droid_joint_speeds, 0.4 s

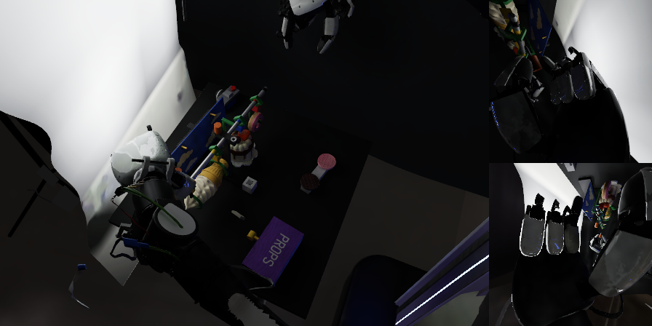R joints 16 -29 59 10 -38 -80, 431 -289 202, -12 56 -82, -98 -22 -1, 58, tips 34 113 73, 37 30 79, 22 74 7, 37 72 -7, 50 71 -23. L joints -6 -57 85 131 -31 -75, 527 158 221, -23 -61 -76, 90 -44 8, 13, tips 25 -90 76, 25 -49 77, 19 -76 9, 34 -74 0, 49 -77 -18. Camera 273 443 832, 21 -50 -84, -92 -40 0

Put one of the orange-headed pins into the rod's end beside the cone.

[0.00, 0.00, 0.00, 0.00, 0.00, 0.00, 0.32, 0.000, 0.000, 0.000, 0.000, 0.000, 0.000, 0.000, 0.000, 0.000, 0.000, 0.000, 0.000, 0.000, 0.000, 0.000, 0.14, 0.02, -0.02, -0.24, 0.10, 0.20, 1.00, 0.000, 0.000, 0.000, 0.000, 0.000, 0.000, 0.000, 0.000, 0.000, 0.000, 0.000, 0.000, 0.000, 0.000, 0.000]
